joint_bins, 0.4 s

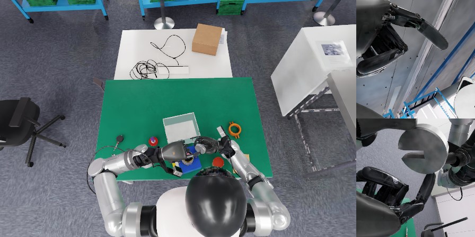R joints -28 -15 37 -82 -71 51 19, 305 -57 366, -66 55 51, 58 80 -11, 56, tips 36 121 126, 46 154 149, 30 99 79, 7 105 80, -18 110 73. L joints -58 32 -61 -127 -70 -4 -13, 265 5 413, 55 -64 -53, 9 68 -73, 84, tips 93 -93 127, 95 -161 139, 48 -91 76, 27 -99 79, 11 -103 74. Camera 51 53 1287, 42 0 -91, -4 -100 -2

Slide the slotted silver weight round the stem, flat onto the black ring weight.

127 141 132 132 126 131 124 31 128 128 128 128 128 128 128 128 128 128 128 128 128 128 128 128 128 128 128 128 128 128 224 128 128 128 128 128 128 128 128 128 128 128 128 128 128 128
